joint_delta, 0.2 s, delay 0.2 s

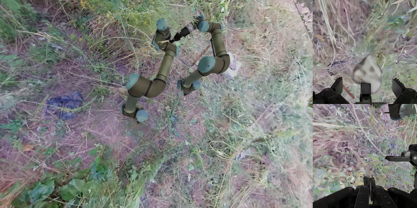R joints 61 -85 95 -65 -45 -43, 506 -262 324, 0 82 -57, 0 57 82, 5. L joints 39 -67 74 -126 -112 35, 508 -220 341, 0 -57 -82, 100 0 0, 87. Camera 64 443 1243, -3 -26 -97, -48 -84 24

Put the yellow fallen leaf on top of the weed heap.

R500500500500500500495 L509494503505501498501
